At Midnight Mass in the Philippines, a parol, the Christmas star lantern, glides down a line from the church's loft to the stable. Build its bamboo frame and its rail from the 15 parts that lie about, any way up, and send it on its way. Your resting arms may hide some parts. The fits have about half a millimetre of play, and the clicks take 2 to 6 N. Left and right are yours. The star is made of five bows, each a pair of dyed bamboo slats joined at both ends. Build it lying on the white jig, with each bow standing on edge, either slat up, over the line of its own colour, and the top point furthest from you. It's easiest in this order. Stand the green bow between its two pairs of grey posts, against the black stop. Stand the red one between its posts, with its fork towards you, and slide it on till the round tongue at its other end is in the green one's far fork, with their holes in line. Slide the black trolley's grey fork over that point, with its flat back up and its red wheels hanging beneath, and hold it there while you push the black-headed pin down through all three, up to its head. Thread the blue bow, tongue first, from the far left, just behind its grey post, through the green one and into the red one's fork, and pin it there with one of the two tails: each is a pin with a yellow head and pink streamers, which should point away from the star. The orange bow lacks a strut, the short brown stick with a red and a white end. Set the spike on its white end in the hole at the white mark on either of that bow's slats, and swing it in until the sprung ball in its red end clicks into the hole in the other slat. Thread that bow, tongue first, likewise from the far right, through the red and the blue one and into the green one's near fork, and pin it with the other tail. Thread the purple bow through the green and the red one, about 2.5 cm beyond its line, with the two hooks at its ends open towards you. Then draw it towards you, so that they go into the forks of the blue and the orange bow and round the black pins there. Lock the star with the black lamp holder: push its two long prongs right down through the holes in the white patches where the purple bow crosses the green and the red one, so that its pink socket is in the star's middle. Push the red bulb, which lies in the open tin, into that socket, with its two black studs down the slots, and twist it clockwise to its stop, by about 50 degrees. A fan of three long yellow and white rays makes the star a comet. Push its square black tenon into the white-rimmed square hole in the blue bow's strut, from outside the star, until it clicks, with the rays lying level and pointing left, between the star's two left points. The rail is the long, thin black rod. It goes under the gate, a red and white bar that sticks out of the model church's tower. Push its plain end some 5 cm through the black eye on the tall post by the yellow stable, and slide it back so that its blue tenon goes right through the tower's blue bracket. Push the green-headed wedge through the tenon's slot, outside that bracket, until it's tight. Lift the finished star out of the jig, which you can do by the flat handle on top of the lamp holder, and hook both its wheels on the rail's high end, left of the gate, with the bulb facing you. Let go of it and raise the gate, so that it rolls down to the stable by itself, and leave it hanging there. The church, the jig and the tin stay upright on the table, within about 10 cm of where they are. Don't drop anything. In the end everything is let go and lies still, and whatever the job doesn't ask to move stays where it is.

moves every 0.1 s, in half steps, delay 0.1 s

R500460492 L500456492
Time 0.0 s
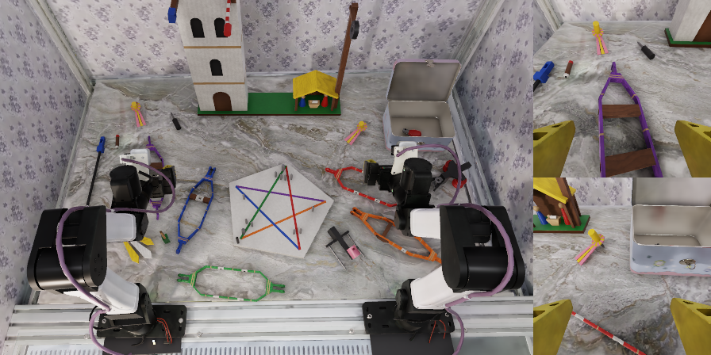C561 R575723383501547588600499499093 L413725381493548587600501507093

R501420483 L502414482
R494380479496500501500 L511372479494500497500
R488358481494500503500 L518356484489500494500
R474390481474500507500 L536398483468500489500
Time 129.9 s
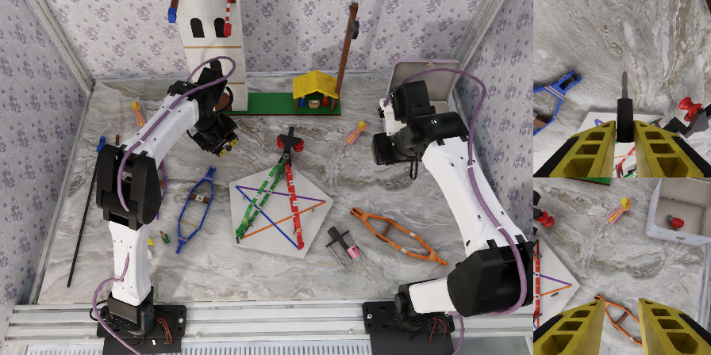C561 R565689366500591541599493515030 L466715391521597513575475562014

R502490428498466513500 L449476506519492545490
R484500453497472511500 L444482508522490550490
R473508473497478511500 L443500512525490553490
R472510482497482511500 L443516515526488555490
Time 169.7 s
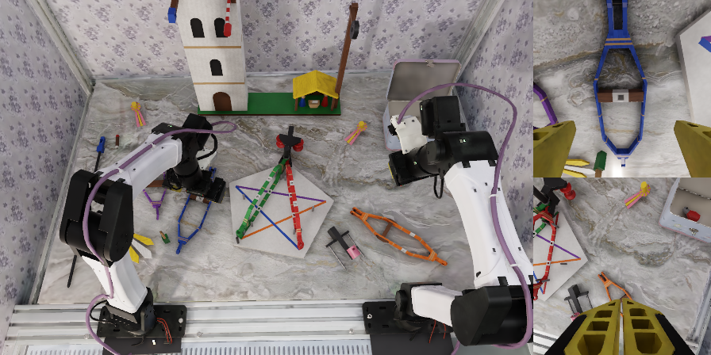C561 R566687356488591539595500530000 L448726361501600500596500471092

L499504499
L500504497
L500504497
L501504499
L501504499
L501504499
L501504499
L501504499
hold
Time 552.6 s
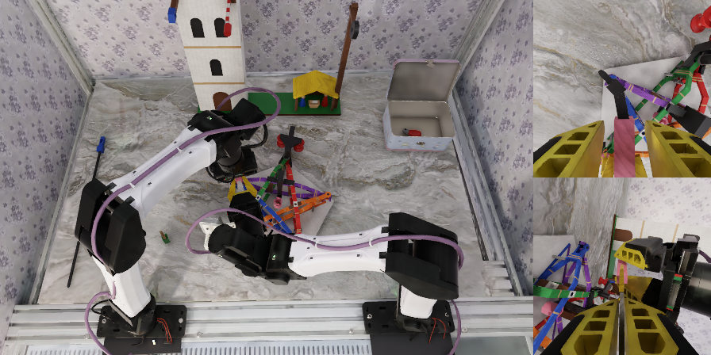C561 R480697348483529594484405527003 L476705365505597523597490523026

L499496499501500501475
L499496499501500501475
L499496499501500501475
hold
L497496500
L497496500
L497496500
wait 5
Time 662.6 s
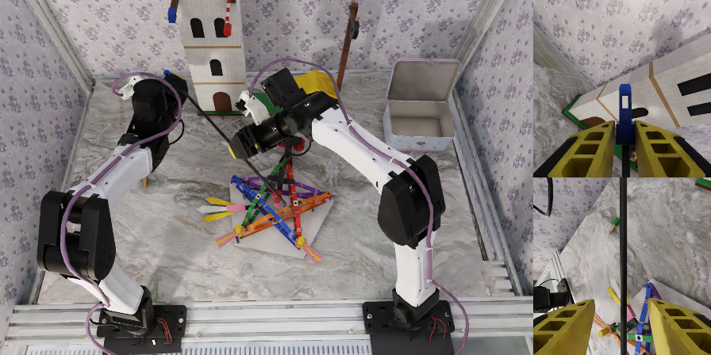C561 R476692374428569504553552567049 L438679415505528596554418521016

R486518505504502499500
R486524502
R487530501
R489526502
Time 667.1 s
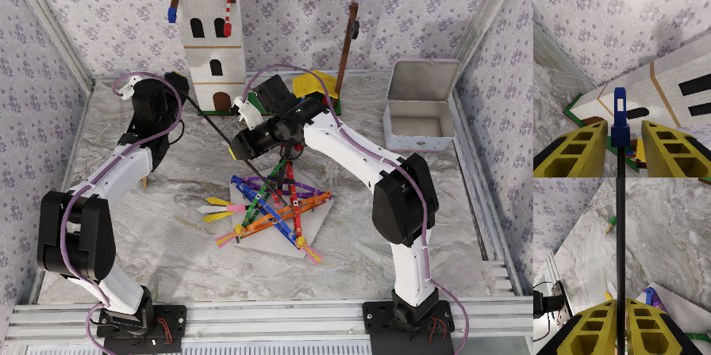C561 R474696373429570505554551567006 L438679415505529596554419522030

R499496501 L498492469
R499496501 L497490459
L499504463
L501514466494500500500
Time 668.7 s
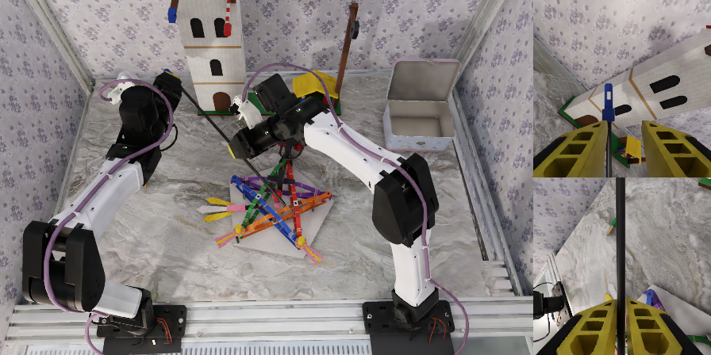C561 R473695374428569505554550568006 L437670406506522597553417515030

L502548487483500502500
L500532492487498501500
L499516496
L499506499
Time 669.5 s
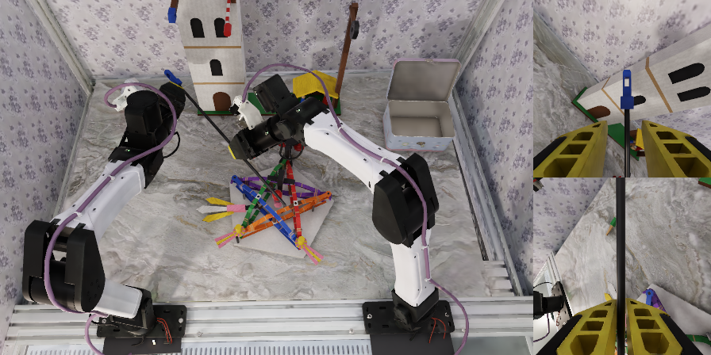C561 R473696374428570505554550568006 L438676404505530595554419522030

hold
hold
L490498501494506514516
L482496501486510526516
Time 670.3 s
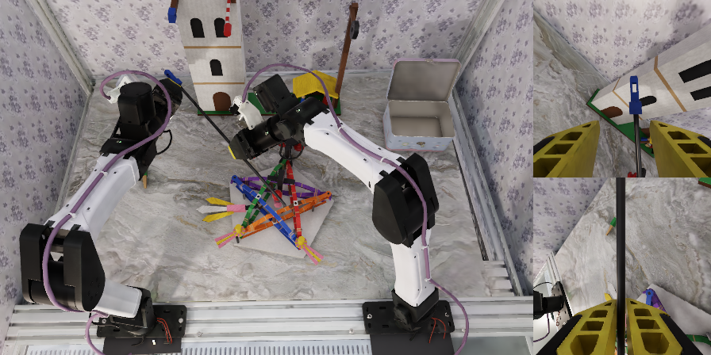C561 R473696374428570505554550568006 L433675403503541591568432528045

L472556496456526543500
L472582502450526540500
L467606503446524536500
L465614500443522533500
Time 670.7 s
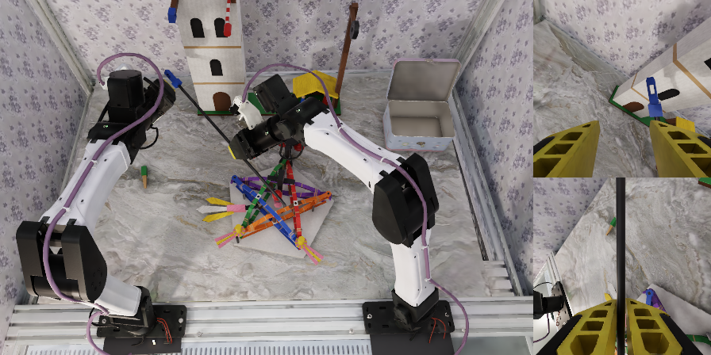C561 R473696374428570505554550568006 L428681403501558581581452533045

L476582498458520522500
L476576495459520521500
L471576492458522519500
L476562498467518514500
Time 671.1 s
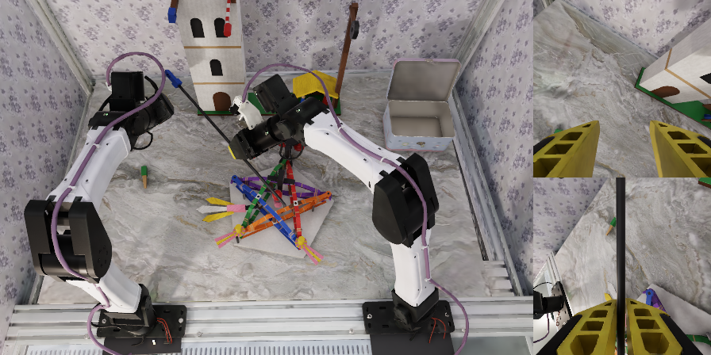C561 R473696374428570505554550568006 L423693402498573568588469536045

L472574490460520512500
L471580483456522514500
L464588479450524513500
L462598470443526512500
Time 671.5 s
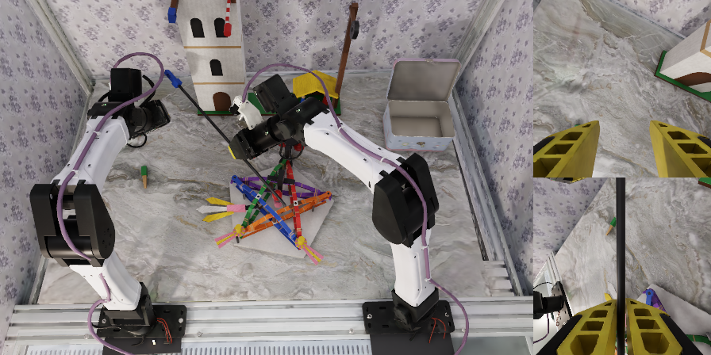C561 R473696374428570505554550568006 L418702401495584554592483535045

L462598459440528509500
L465592453440530506500
L478568458455524501500
L482560457458524498500
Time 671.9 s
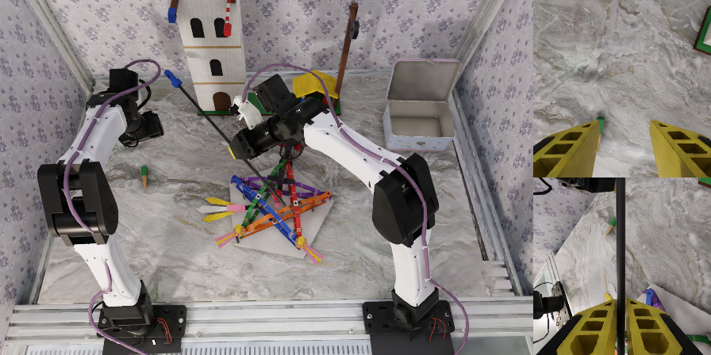C561 R473696374428570505554550568006 L412714397493594533595497529045

L485554457458522495500
L485554463459520494500
L487548465466516493500
L493544463468516492500
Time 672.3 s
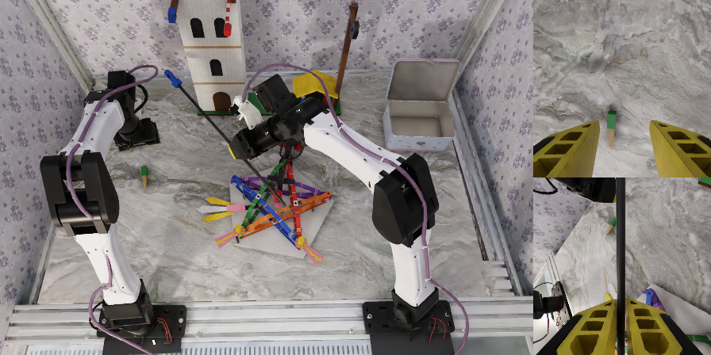C561 R473696374428570505554550568006 L409719394494598521597501523045

L494536464471514492500
L494536470472514490500
L494536470472512490500
L494534470474510489500
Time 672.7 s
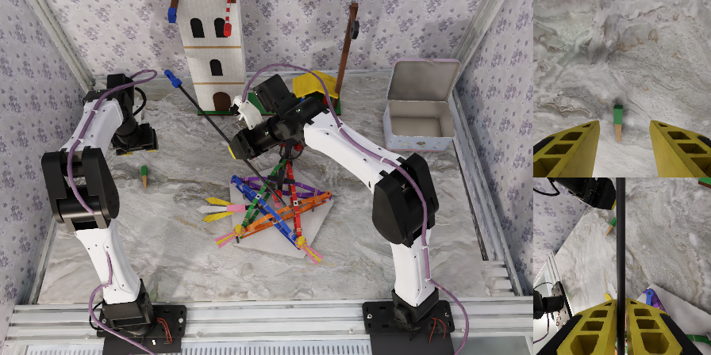C561 R473696374428570505554550568006 L407722391494599514598503518045

L497534470474510489500
L497532470474510489500
L498530472476508489500
L501526475479506489500
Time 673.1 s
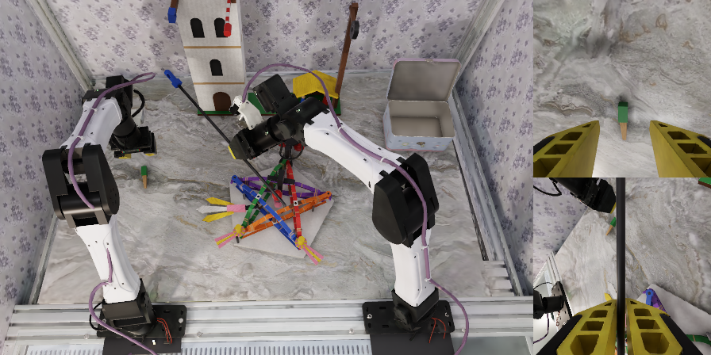C561 R473696374428570505554550568006 L406724390495600508599504515045

L504522478482506489500
L504522480483504491500
L504522483485504489500
L504522483485504489500
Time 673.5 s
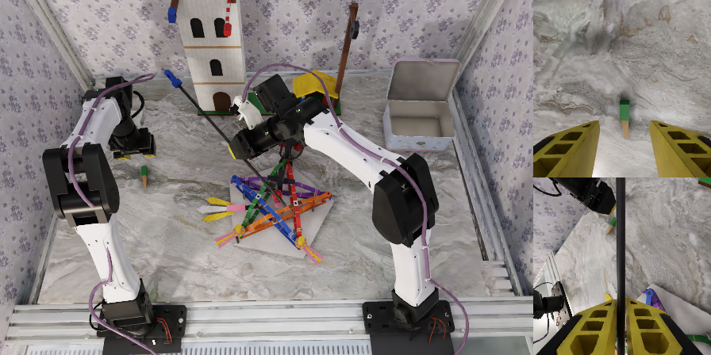C561 R473696374428570505554550568006 L406724389496600506599503514045

L504518483486502491500
L503510486492502494500
L505502493
hold
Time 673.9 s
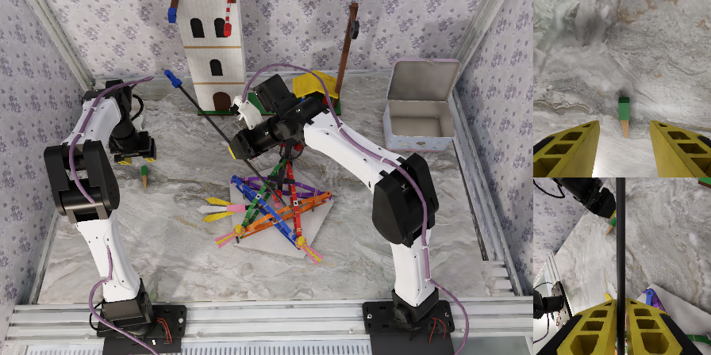C561 R473696374428570505554550568006 L406727387499600500599501513045

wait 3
L497516506501498501500
L495530507503496500500
L495536507504494502500
L495546507504494502500
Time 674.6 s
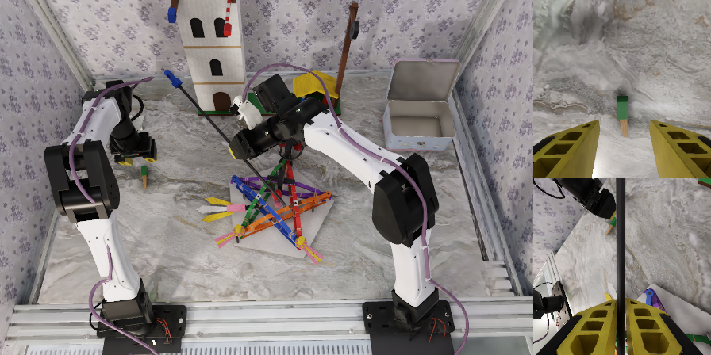C561 R473696374428570505554550568006 L406728387500600500599500513045

L495548507503494500500
L495544510504494502500
L495536510504494502500
L497532506
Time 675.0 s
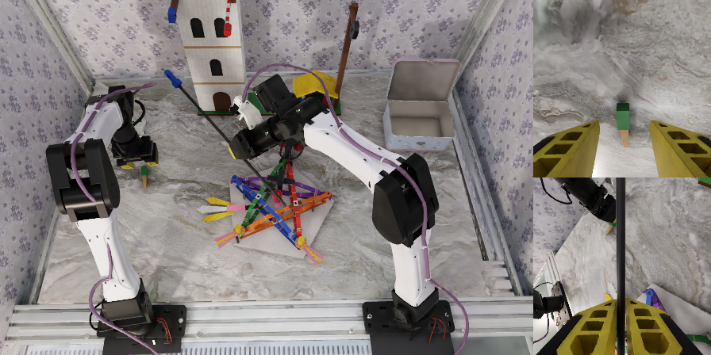C561 R473696374428570505554550568006 L406732387500600500599500513045

L497532503503496500500
L497536500
L497536500500496500500
L499532501
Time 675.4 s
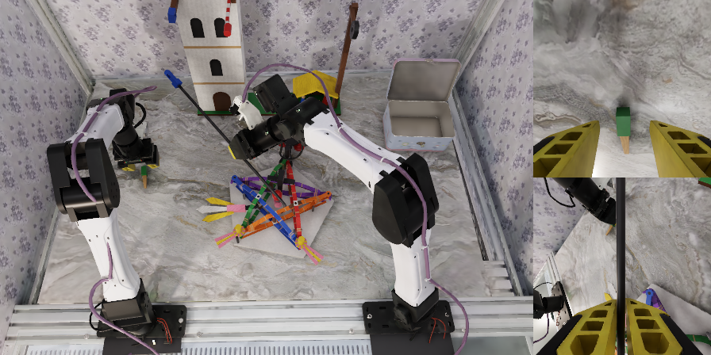C561 R473696374428570505554550568006 L406734386500600499599500513045

L497526503
L498522504
L497520503
L497520503
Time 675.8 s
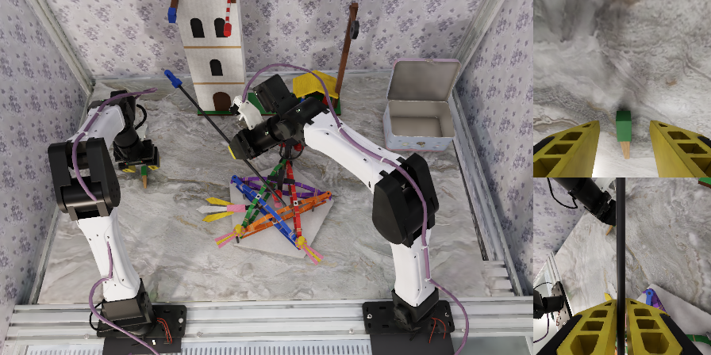C561 R473696374428570505554550568006 L406735386500600499599500513045

L497520503
L499516501
L498510504
L500504503
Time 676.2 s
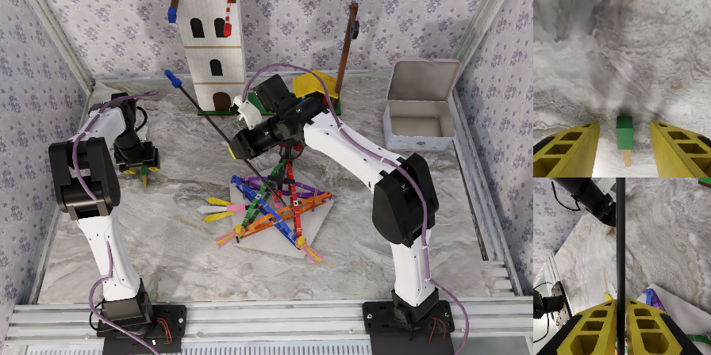C561 R473696374429570505554550568006 L406738386500600499599500514045

hold
hold
hold
L500500497499500501460
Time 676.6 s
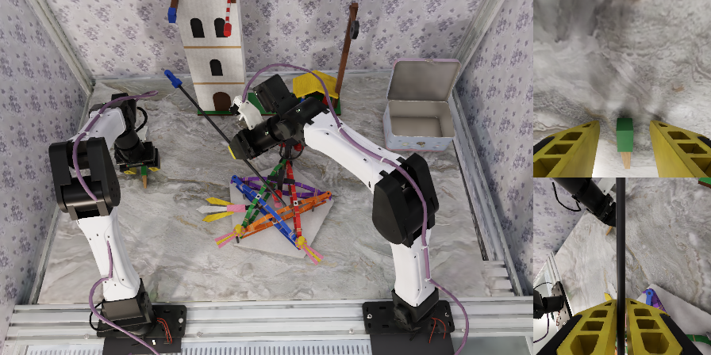C561 R473696374429570505554550568006 L406738386500600499599500515045

L500500497499500501460
L501500499500500500474
L503500500500500500487
L503500500500500500488
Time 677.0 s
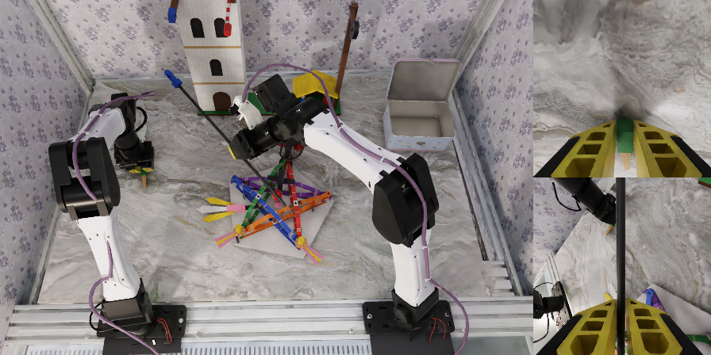C561 R473696374429570505554550568006 L406738386500600500599500515013

L501500499500500500488
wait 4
R497484506514496501495 L497470494506502500490
R494470511527492500495 L496440490511504500490
R494466514530492500495 L496432490513504502490
R492452515537490502495 L492404494521506502490
R488438516542488502495 L487384495530508503490
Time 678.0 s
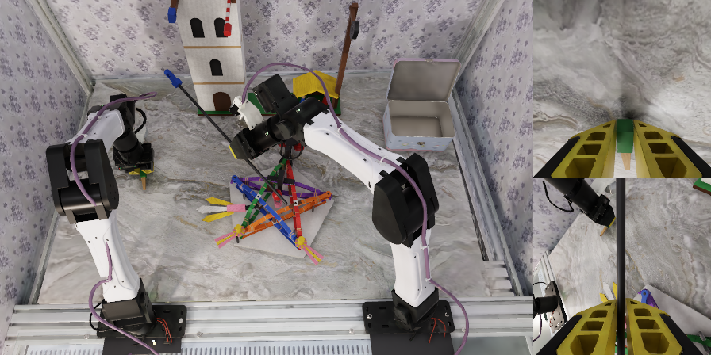C561 R474696375431571508555545571006 L406734385500600503599500515013

R485426519548486505495 L484374488534510504490
R485424516544488506495 L487400495528510504490
R485412519545488508495 L487404498528510504490
R485400522549488509495 L489406494527512505490
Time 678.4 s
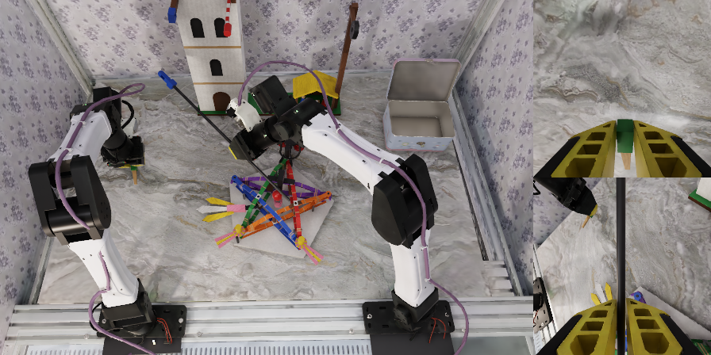C561 R474696376433573512553535577006 L404721382499599515599499514013

R483390523555488509495 L486394488529512505490
R485400519548490511495 L487404495527512505490
R485400522551490511495 L490398495529512505490
R483400526553490511495 L493400490528512504490
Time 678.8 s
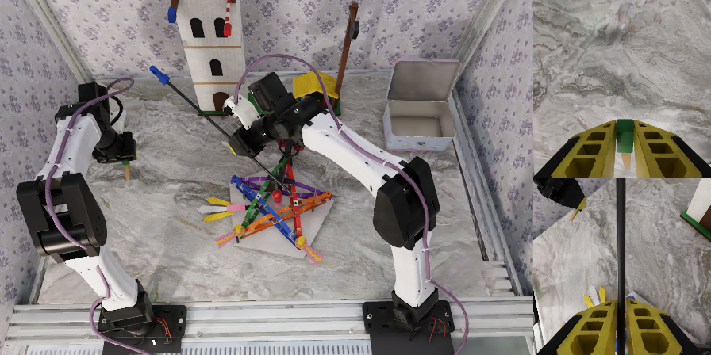C561 R474692377434572519550524583006 L402710381498597525599499512013

R485394530558490510495 L492388486531514504490
R485400525551492511495 L493404487527512505490
R485398528551492511495 L499404487527512505490
R485398530553492511495 L503402486527514505490
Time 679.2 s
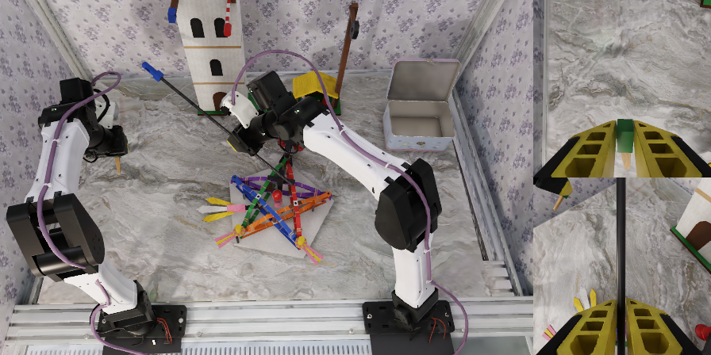C561 R473689380435571526547512587006 L401699379497593537600499510013

R484396533558490510495 L502388485531514504490
R485400528551492511495 L501402486525512504490
R486400529553492511495 L506392492528512504490
R489404532555492509495 L513384496531514504490
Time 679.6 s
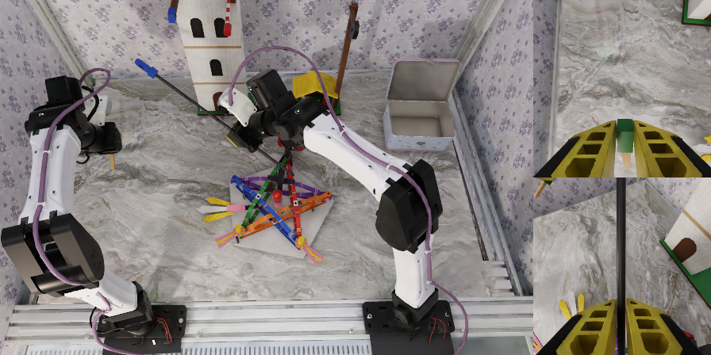C561 R473687383435569533545499590006 L401690377499589545600498507013

R490404536558492510495 L516366496538516506490
R490414528549494509495 L512380495534514507490
R493422528548494508495 L514378495535514506490
R496428531551494505495 L519378497534514504490
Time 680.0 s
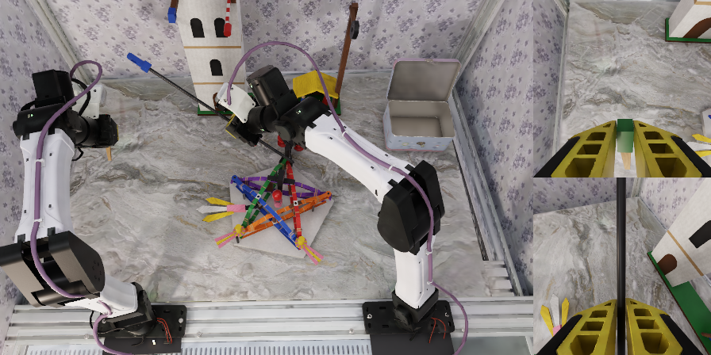C561 R473683386435563541542485590006 L403679378501584555600497503013

R496428534554494502495 L524368497537514504490
R496426528546496506495 L520384495532512506490
R496420531548498505495 L523380492535512506490
R500420533551498505495 L527378491537514504490
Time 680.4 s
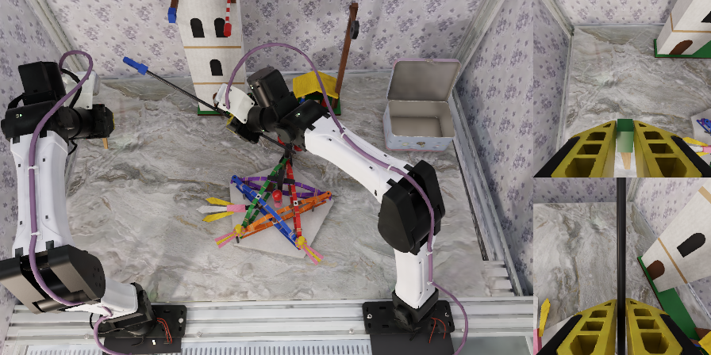C561 R473683389436560547538472588006 L405668378503577563600497500013

R503420536554498502495 L531364493539514504490
R502424528548498505495 L529380493535514506490
R502420531549500503495 L533376491537514504490
R503416533552500504495 L540376490535516503490
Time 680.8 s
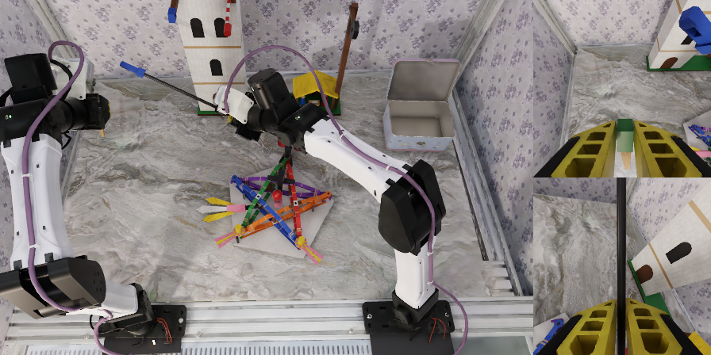C561 R473683393437557553535459584006 L407657379505570571600497496013

R506412536555502501495 L544362492540516502490
R504414528548502505495 L537382490535514503490
R507408529549502503495 L546390491533514500490
R509404527551502502495 L553390492533516494490
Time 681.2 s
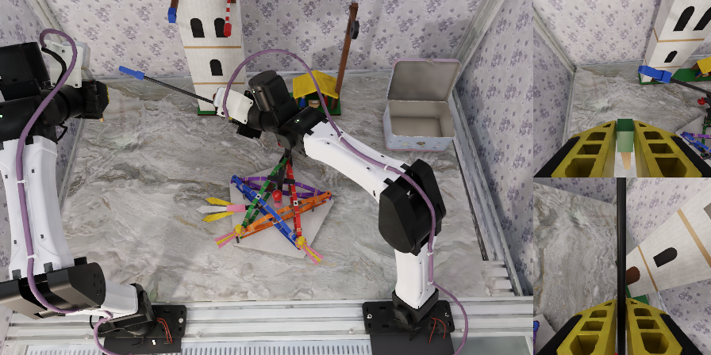C561 R474682396440552560532447578006 L411647380509562578600497491013

R510400532555504501495 L564370496537518490490
R509404524547504503495 L550392495531514493490
R512404527548504502495 L558408501526516487490
R514402528550506501495 L569422507519518482490
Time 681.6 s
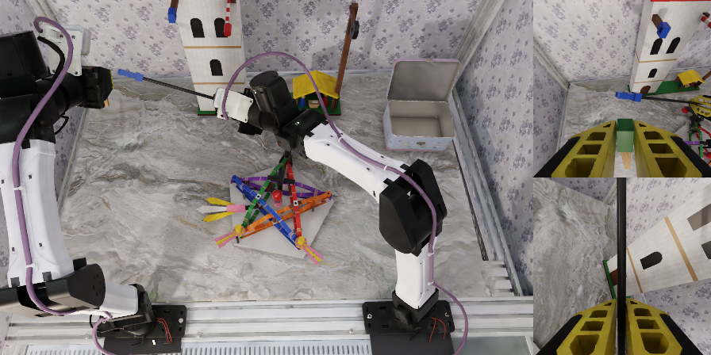C561 R475680399442547567529435570006 L418635380517553583599494484013

R517402528554506499495 L580416513521522478490
R520398528557508497495 L590418512519524474490
R523392528558508495495 L593426510518526470490
R522390526555508498495 L585430509517522471490
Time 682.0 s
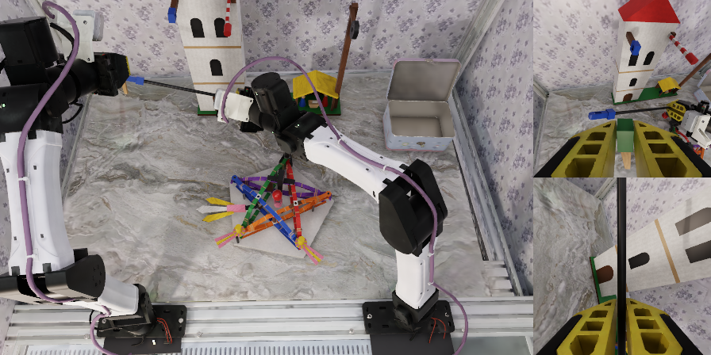C561 R477678402446540574524423559006 L430631384531549582595482474013

R523388525557510497495 L587430512517522471490
R526388522557512497495 L590424518521522470490
R527390521554512497495 L590422518522522471490
R532390520554514497495 L593422518524520473490
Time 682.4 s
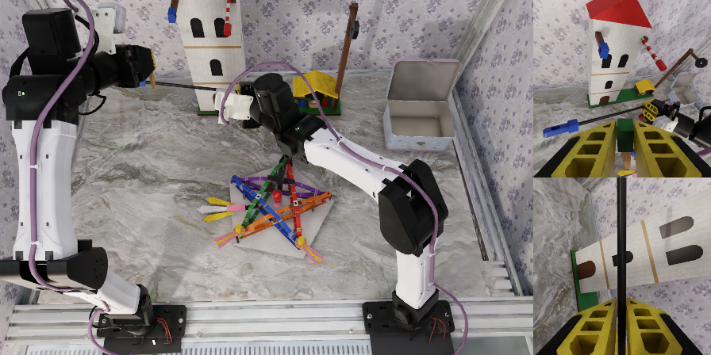C561 R479675406450532581518413546006 L443630387546546576588468466013

R532386517553514495495 L593424518524516476490
R535386517553516495495 L598422518525516477490
R529392511545512499495 L567422511525510483490
R531396510542512502495 L563426515525504485490
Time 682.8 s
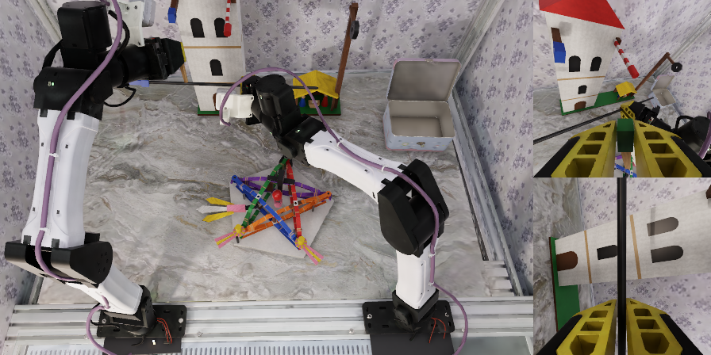C561 R481671408456524586511406532006 L458630390557542571582459459013

R531398507542514502495 L567428517526502490490
R535398509542516502495 L584432521526500490490
R531402504537512504495 L559434517526498493490
R530402503535512506495 L552436521526494493490
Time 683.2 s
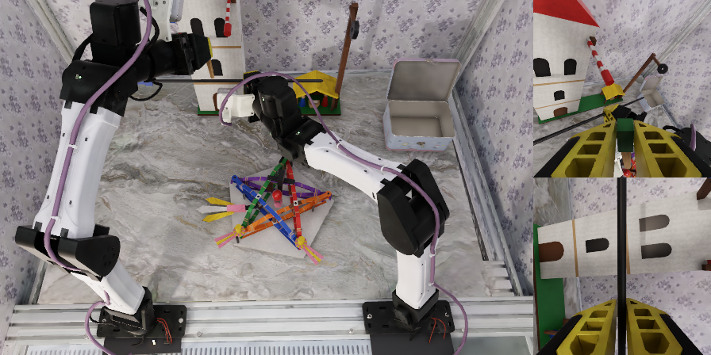C561 R483669409460518590506403523006 L471631392562540568578456455013

R531402501535512506495 L554434524527490494490
R534402501537514504495 L574432524527492494490
R531406501531512507495 L556434519527494494490
R535402509534514504495 L521434516524492494490
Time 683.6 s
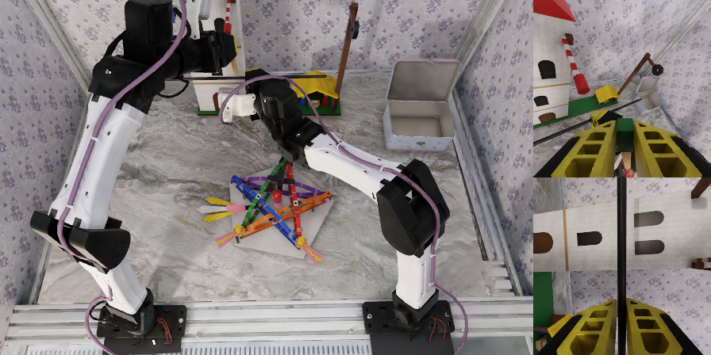C561 R484667410463514592503401516006 L482631394562540568578457454013

R539398516537516502495 L493430510526490493490
R535398535535514503495 L488424505526490493490
R531404548531512507495 L488426505526492493490
R524410546526510511495 L490428504524492494490
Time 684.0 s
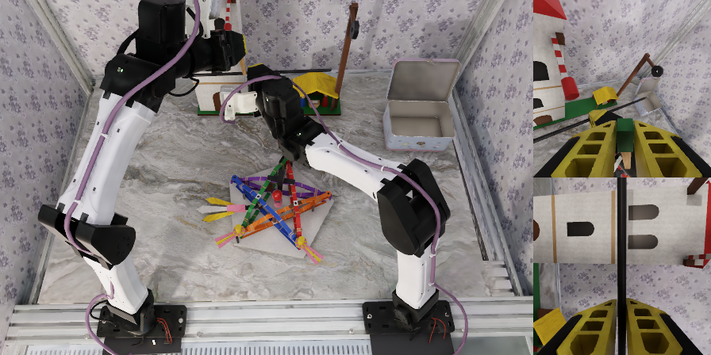C561 R487662413466509594499400509006 L482631396560539570579458456013

R512430546521506511495 L493434501523494492490
R504456543515504508495 L494450500517496495490
R501464543514502506495 L497474497509498498490
R503464538514502506495 L498484491
